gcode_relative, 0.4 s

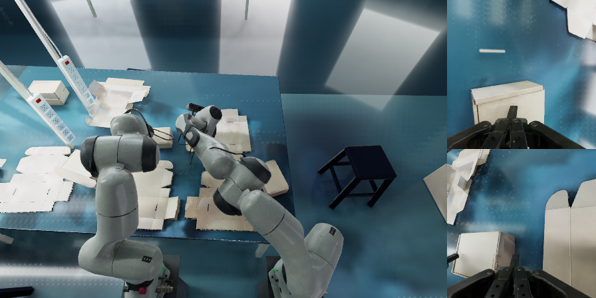R 726 218 103, 35 53 -77, 15 -84 -52, 0. L 694 450 73, 50 2 -87, 86 7 50, 0. Camera -138 -7 1170, 56 0 -83, 1 -100 1

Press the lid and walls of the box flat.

T1 G91 G1 X0.2 Y-23.8 Z6.0 A5.9 B3.8 C4.0 S0.0
T2 G91 G1 X3.6 Y-51.3 Z1.1 A0.0 B0.0 C0.0 S0.2
